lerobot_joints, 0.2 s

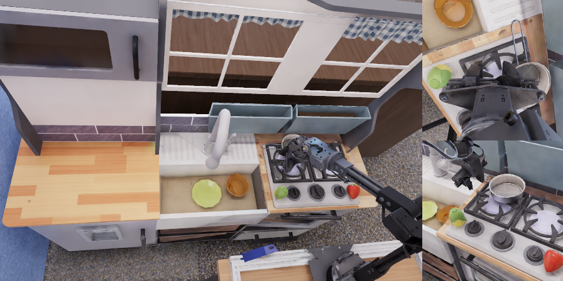R joints 21 11 19 -6 47 131, 330 115 75, 22 0 -98, 93 -29 21, 29. Camera -11 497 814, 47 -19 -86, -8 -98 18
{"j1.pos": 20.9, "j2.pos": 11.1, "j3.pos": 18.9, "j4.pos": -6.3, "j5.pos": 46.9, "j6.pos": 131.2, "grip.pos": 52}

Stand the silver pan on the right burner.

{"j1.pos": 19.4, "j2.pos": 11.6, "j3.pos": 17.8, "j4.pos": -7.2, "j5.pos": 48.8, "j6.pos": 134.6, "grip.pos": 54}
